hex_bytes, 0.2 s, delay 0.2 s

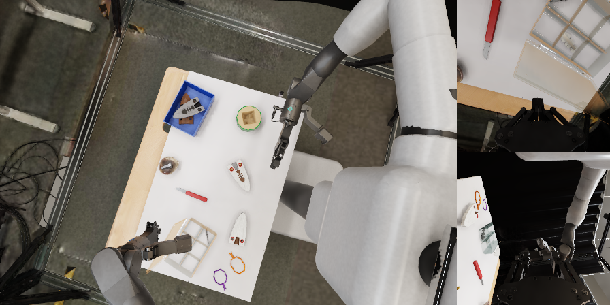R 135 684 6, -34 -11 -93, 1 -99 12, 35. L -243 765 -216, 0 100 0, 1 0 -100, 0. Camera 927, -1 100 6, 100 1 0

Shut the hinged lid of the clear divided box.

8008008008008008007FA8A886E7A5800800800FFF
